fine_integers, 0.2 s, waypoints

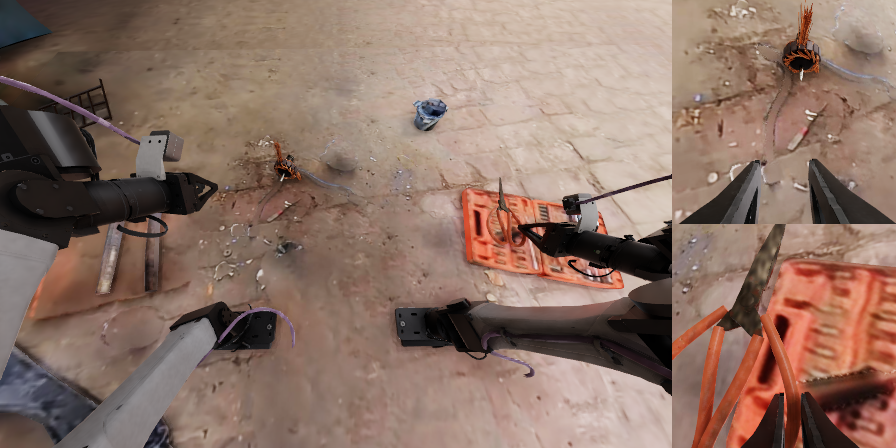R 213 -478 117, 63 23 -74, 10 -97 -22, 9. L 278 266 225, 62 -25 -74, -18 -97 18, 28. Camera 57 -2 560, 37 -1 -93, -2 -100 0
21331,-47827,11740,-27206,-201,-9932,942,27804,26577,22504,27315,-1539,10010,2765

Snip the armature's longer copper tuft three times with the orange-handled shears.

19740,-50350,11061,-27209,459,-9828,0,27796,26592,22497,27319,-1518,10003,2748
